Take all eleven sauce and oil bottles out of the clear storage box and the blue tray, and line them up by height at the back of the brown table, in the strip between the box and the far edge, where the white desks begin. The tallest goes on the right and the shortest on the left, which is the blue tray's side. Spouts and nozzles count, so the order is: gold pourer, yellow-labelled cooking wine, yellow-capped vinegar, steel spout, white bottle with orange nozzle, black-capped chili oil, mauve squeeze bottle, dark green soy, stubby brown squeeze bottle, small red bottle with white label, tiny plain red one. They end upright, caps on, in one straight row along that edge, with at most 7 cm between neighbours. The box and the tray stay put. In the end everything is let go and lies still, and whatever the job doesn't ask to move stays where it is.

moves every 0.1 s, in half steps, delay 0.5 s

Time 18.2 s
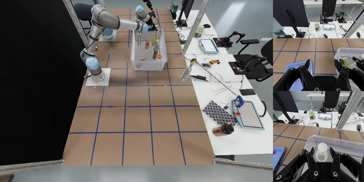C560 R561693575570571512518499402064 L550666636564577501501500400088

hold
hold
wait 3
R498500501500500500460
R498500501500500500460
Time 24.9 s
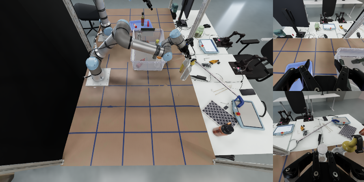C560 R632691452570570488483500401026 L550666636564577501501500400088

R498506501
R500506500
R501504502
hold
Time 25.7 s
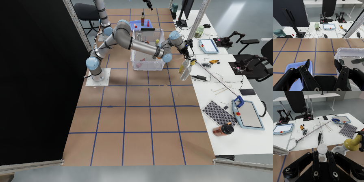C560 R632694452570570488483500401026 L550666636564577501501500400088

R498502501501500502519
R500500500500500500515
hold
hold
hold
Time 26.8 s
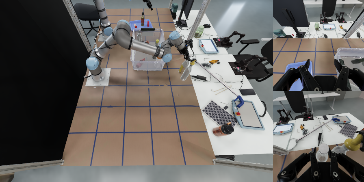C560 R631695452570571488483500401045 L550666636564577501501500400088

R372416558500496500500
R345426586500492500500
R327434609499490498500
R316446625499488498500
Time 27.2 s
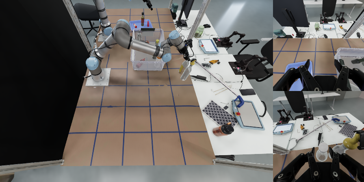C560 R629693452569571488483500401063 L550666636564577501501500400088

R309454635499488498500
R307460639500486500500
R303466641500486500500
R303472641500486500500
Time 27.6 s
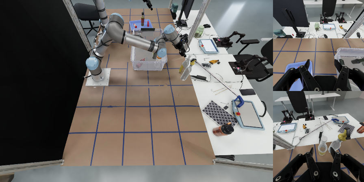C560 R616684458569571489485500401067 L550666636564577501501500400088

R303476644500486500500
R303482644500486500500
R303486644500486500500
R312494640500488500500
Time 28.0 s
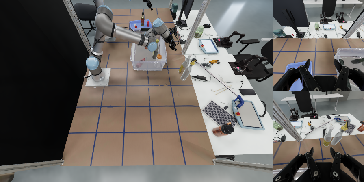C560 R591678475570571493491500400067 L550666636564577501501500400088

R323502637500490500500
R364512612502494499500
R403518587
R443520558
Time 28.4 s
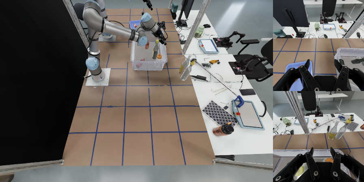C560 R571675491570571497496500400067 L550666636564577501501500400088

R471518535
R487512519
R494508509
R496506505
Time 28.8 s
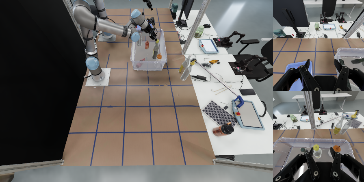C560 R550676507570571500500500400067 L550666636564577501501500400088

R497504502
hold
hold
hold
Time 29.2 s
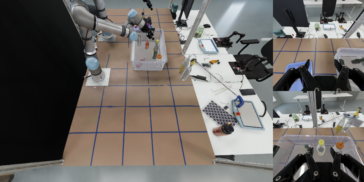C560 R545678512571571501501500400067 L550666636564577501501500400088

hold
hold
hold
R509506499
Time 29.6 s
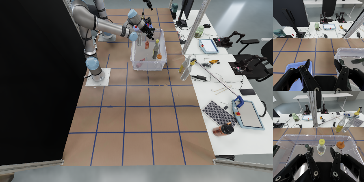C560 R545678512571571501501500400067 L550666636564577501501500400088

R518512497
R538532495
R557548494
R568562495
R576570497
R570566499
R563560499
R550546498
R539534499
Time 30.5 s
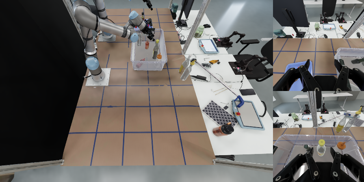C560 R548682512570571500501500400067 L550666636564577501501500400088

R526522499
R516512498
R510506500
R507502500
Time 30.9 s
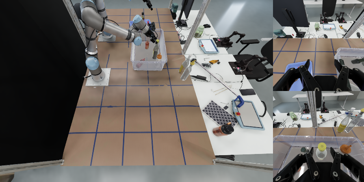C560 R556690512570571500501500400067 L550666636564577501501500400088

R504500499
hold
hold
hold
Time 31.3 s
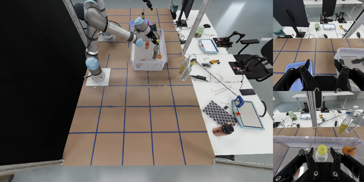C560 R560693512570571500501500400067 L550666636564577501501500400088

hold
hold
R498500501500500500460
R498500501500500500460
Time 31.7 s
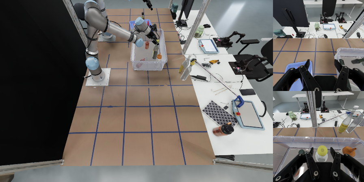C560 R560693512571571501501500400067 L550666636564577501501500400088

R498498501500500500460
hold
R497498500500500500460
R497498500500500500462
R497498500498500501470
R498498501500500500470
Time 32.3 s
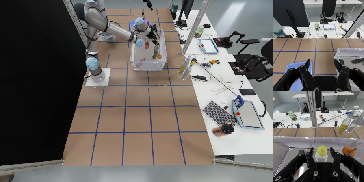C560 R560693512571571501501500400060 L550666636564577501501500400088

R498500501500500500470
R500500500
hold
hold
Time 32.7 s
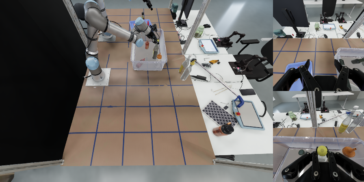C560 R560693512571571501501500400030 L550666636564577501501500400088

R502486499
R502474499
R503436500
R504404499
R508358497
R511324495
R519298489
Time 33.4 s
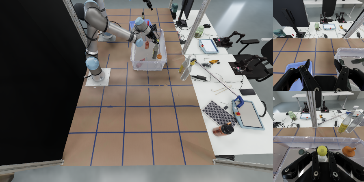C560 R560693512570571500501500400030 L550666636564577501501500400088

R527282483
R551284471
R568290461
R600340443
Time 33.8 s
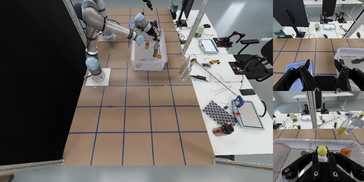C560 R560680512570571501501500400030 L550666636564577501501500400088

R626388429
R655454414
R675502404
R685544397
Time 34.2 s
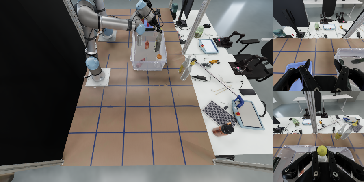C560 R564658510570571501501500400030 L550666636564577501501500400088

R689572396
R685598397
R681614399
R671634409
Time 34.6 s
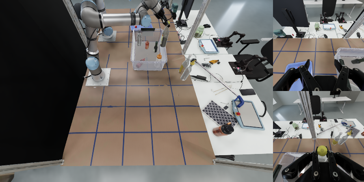C560 R578642503571571501501500400030 L550666636564577501501500400088

R661652416
R643664432
R627674443
R601664459
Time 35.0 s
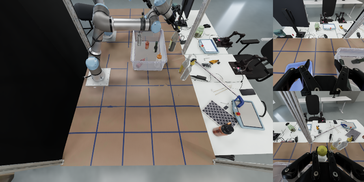C560 R602651490571571501501500400030 L550666636564577501501500400088

R579652473
R556622482
R539596489
R524564493
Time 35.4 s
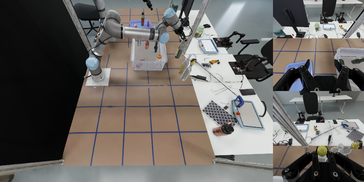C560 R619666481571571501501500400030 L550666636564577501501500400088

R514540495
R508522497
R505512497
R503508498
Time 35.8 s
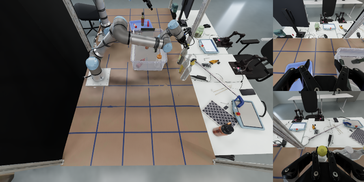C560 R629684478571571501501500400030 L550666636564577501501500400088

R503506498
R503504498
R503504498
hold
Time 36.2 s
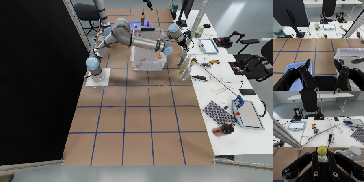C560 R631689477571571501501500400030 L550666636564577501501500400088

hold
hold
hold
hold
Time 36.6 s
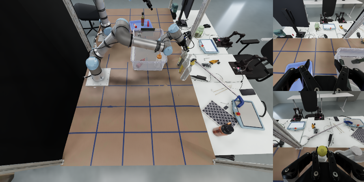C560 R632690477570571501501500400030 L550666636564577501501500400088

R498506501
R498512501
R498518501
R498526501
R498526501
R498522501
R498518501
R498512501
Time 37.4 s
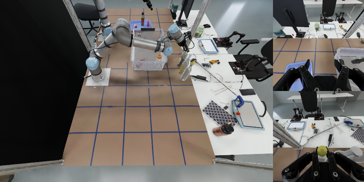C560 R632691477571571501501500400030 L550666636564577501501500400088

R498508501
R498506501
R498504501
R498504501
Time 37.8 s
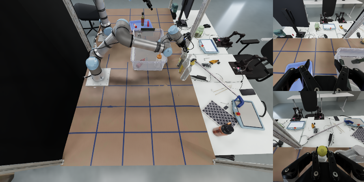C560 R632693477571571501501500400030 L550666636564577501501500400088

hold
R498502501498500501523
R498502501498500501523
R498502501498500501523
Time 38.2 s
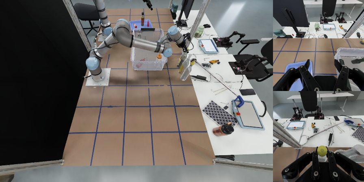C560 R632694477571571501501500400030 L550666636564577501501500400088

R498502501498500501523
R500500500500500500518
hold
hold
hold
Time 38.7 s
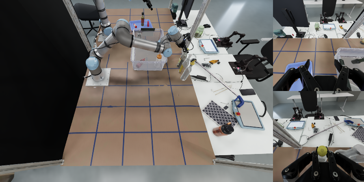C560 R632694477571571500501500400032 L550666636564577501501500400088

R490490500500500500535
R480480500500500500535
R457454499500500500535
R436426499499500498535
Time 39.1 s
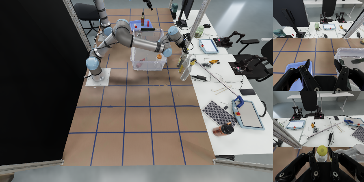C560 R632694477570571500500500400053 L550666636564577501501500400088

R404422520500500500522
R375426543500500500506
R350442576
R331458601501500502500
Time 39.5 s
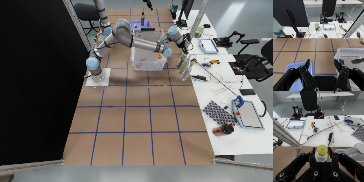C560 R631694477570571500501500400059 L550666636564577501501500400088

R318472621
R312482632501500504500
R308488638
R308492640499500506500
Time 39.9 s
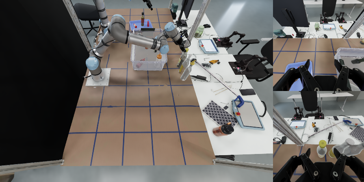C560 R618686480570572500501500400087 L550666636564577501501500400088

R307496643
R307498643499500506500
R307500643
R307500643499500506500
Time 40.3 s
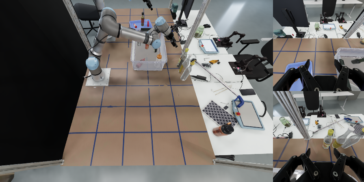C560 R600683493569572500501500400087 L550666636564577501501500400088

R307502643500500507500
R307504643500500507500
R307504643500500507500
R307506643
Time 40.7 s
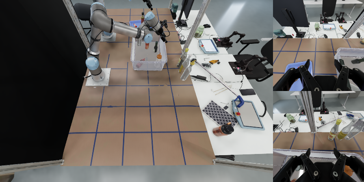C560 R577683510567574500501500400087 L550666636564577501501500400088

R307506643
R307508643501500504500
R309510645
R309512645501500504500
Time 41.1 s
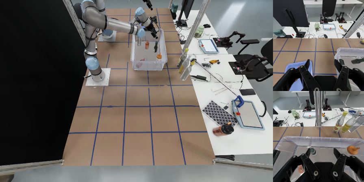C560 R551684530565576500501500400087 L550666636564577501501500400088

R319518642
R328522638
R365526614
R399532592
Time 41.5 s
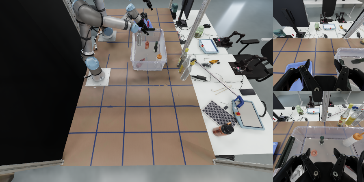C560 R531685545563577500501500400087 L550666636564577501501500400088

R437528563
R466524539
R484516522
R493510510
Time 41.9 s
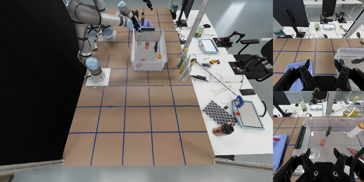C560 R510687563562578501501500400087 L550666636564577501501500400088

R497504507
hold
hold
hold
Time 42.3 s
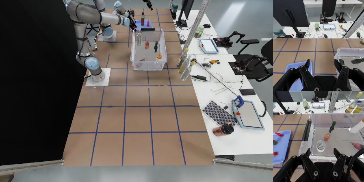C560 R500691571562579501501500400087 L550666636564577501501500400088

hold
hold
hold
hold
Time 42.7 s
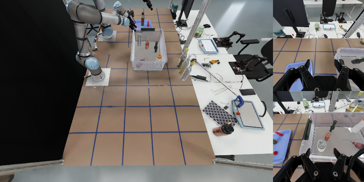C560 R499692572562579500501500400087 L550666636564577501501500400088

hold
R506508498
R512516496
R529540496
R544560493
R555576495
R563584495
R558578495
R554572496
R541556495
R530542498
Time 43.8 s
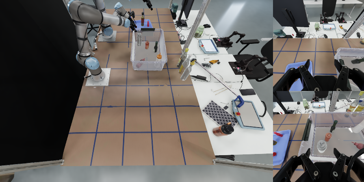C560 R503696572562578501501500400087 L550666636564577501501500400088

R520528498
R512516499
R507510500
R504504499
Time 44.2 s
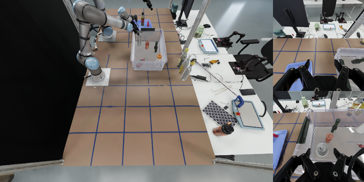C560 R509704572562578501501500400087 L550666636564577501501500400088

R503502498
hold
hold
hold
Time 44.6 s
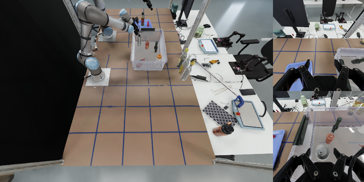C560 R512708572562578501501500400087 L550666636564577501501500400088

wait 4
R498500501498500501460
R498500501498500501460
R498500501498500501460
hold
R498498501500500500460
